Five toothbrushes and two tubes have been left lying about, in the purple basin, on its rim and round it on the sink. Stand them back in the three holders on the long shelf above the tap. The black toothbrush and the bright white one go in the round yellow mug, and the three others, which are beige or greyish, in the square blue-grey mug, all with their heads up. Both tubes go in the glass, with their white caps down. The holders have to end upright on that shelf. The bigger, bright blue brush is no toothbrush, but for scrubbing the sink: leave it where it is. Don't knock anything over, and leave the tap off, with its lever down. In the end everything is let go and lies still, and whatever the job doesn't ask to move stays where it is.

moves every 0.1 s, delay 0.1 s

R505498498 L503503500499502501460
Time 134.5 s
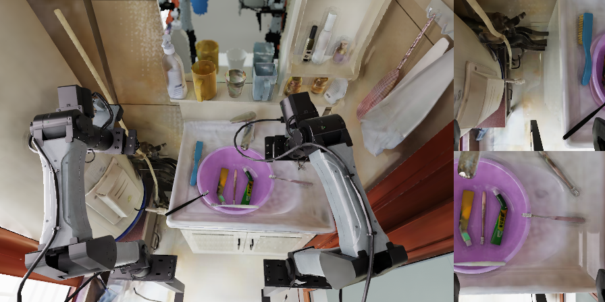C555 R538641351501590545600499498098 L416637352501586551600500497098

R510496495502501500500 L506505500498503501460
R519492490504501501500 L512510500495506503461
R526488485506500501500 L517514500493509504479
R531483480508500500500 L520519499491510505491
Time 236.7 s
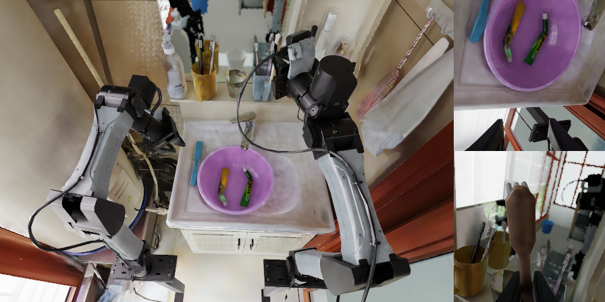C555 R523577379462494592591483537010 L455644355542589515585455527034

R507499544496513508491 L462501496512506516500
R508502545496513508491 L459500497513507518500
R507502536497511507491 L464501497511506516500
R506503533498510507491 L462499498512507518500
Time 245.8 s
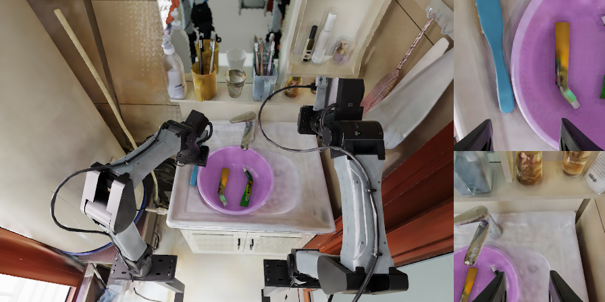C555 R552616365500561580600504497032 L468684366508596527598497481050

R513510467494499498500 L523530498496500501500
R516514462492500498500 L528536497495501502500
R510507471496499498500 L520531495495501502500
R509506471496499498500 L519530496496500502500
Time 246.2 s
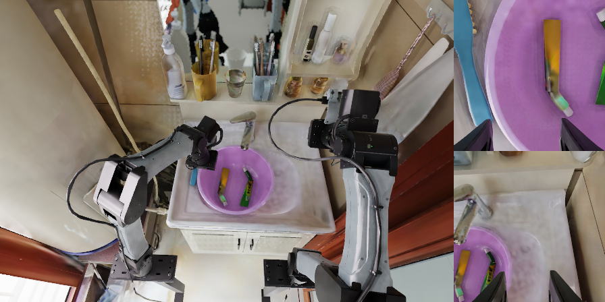C555 R557620356503567575600504493032 L474691367509596525598497479050

R511511467494499499500 L521530497497500501500
R512513465493500499500 L523533496496501502500
R509510469495499499500 L520534494495501502500
R505508474496498498500 L516529496496500502500
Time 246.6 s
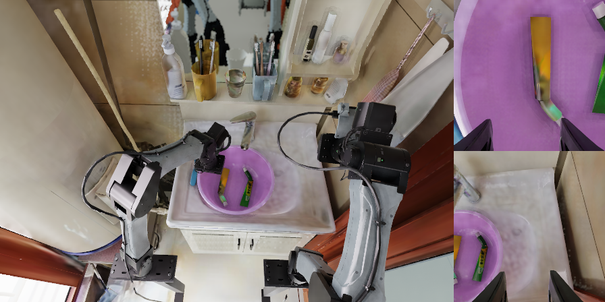C555 R563624346506572569599503488032 L480700367509597523598496478050

R503508478496497498500 L514523497
R502506481496497499500 L513520497
R500504486498497499500 L511514497
R499502489499497499500 L509513497498501501500
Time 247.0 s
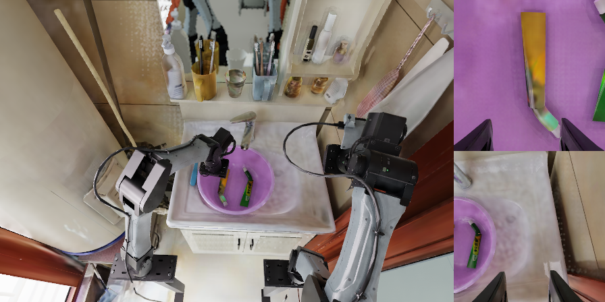C555 R566627339507575565599503486032 L484707367508598521598497478050

R499502489498497499500 L508513498
R499503488498498499500 L509513498
R499503488498498499500 L509514497
R499502488 L509513497
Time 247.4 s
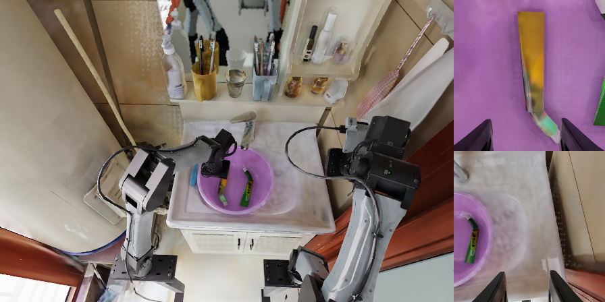C555 R567629337508577563599502486032 L485709367508598520598497478050

R499503488 L509514496
R498502491499497499500 L508512496
R497501493499497499500 L507510496
R496500495499497499500 L505508496
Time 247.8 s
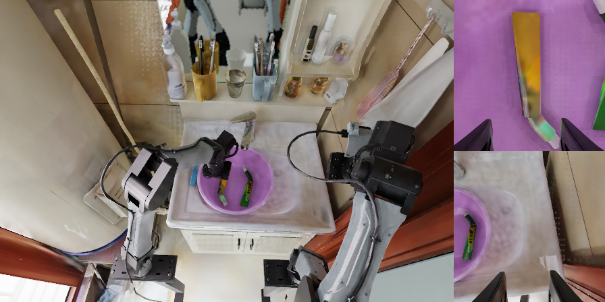C555 R568630334508578562599502485032 L486711367508598520597497478050

R497499496 L505507496
R497499496 L505507497
R497499496 L505507496
R498498497 L505506497
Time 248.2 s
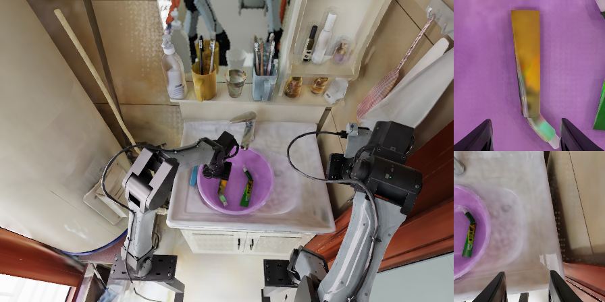C555 R568630334508579561599501486032 L487712367507598519597497477050

R498498498 L504502499
R499497499 L502500501
R499498499 L501499502
L501498502
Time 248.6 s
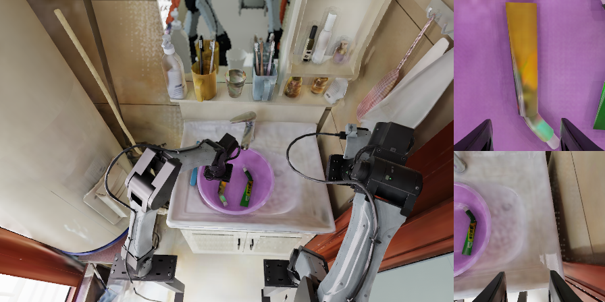C555 R567630333507579561599501487032 L487714366507598518597497477050

R500498500 L501499502
L501499502
L501498502
L501498502
L501498502
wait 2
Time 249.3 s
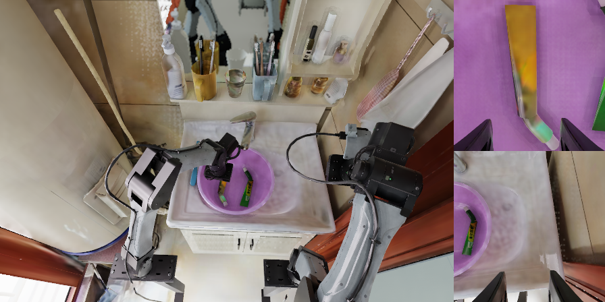C555 R567630333507578562599501487032 L488714366507598519597497477050

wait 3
L500505501
L501510502
L501521503501500500500
L501529503501500501500
L498535499
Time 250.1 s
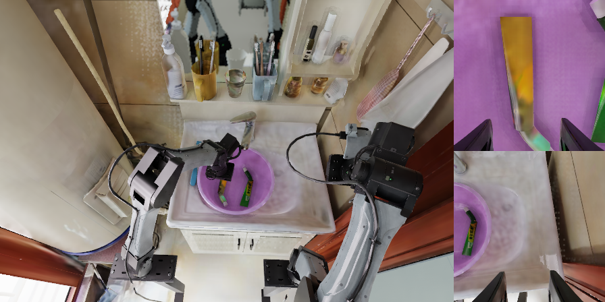C555 R567630333507578562599501487032 L490716369509597522597496477050

L494537494498500504500
L493531491497500504500
L493526490497500503500
L494523491497500503500
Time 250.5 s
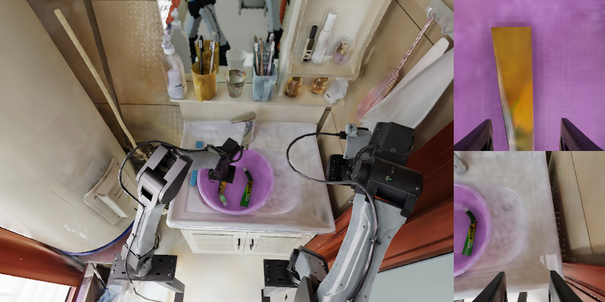C555 R567630333507578562599501487032 L491724371509597524597497477050

L493523491497500503500
L492520490496500503500
L493517491497500502500
L494516491497500502500
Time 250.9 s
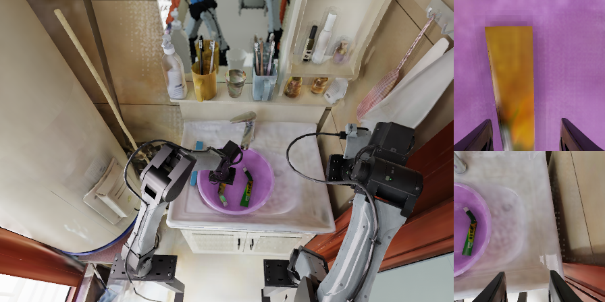C555 R567630333507578562599501487032 L491729372508597523597497477050

L494517491497500502500
L493516490497500502500
L493515491497500502500
L493515491497500502500
